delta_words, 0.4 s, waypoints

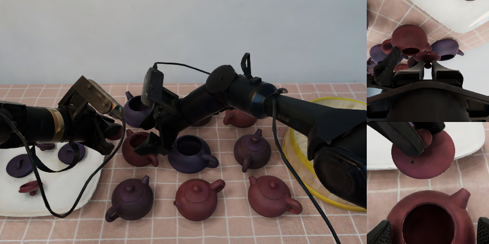R -92 495 421, -75 66 4, 4 -1 100, 63. L -151 450 413, 47 66 58, -70 -12 71, 12. Camera 554, -1 73 69, 100 1 0

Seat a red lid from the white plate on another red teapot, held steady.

R down 13 near 5 tipright 1 open 1 L right 12 down 11 away 2 ccw 1 close 5
